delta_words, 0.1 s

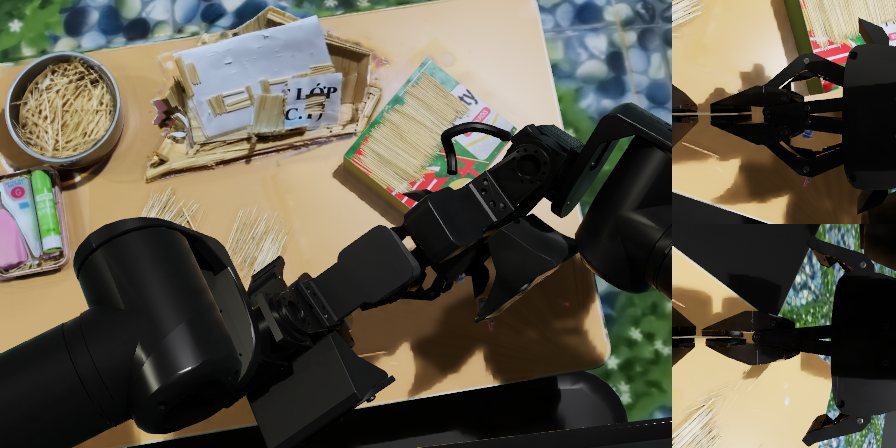R 35 929 110, -68 57 -45, -55 0 83, 0. L -1 924 85, 31 93 20, 55 0 -83, 0. Camera 1013, 0 98 19, 100 0 0

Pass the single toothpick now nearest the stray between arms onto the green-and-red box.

R right 0 tipaway 0 L right 0 tipaway 0 open 17
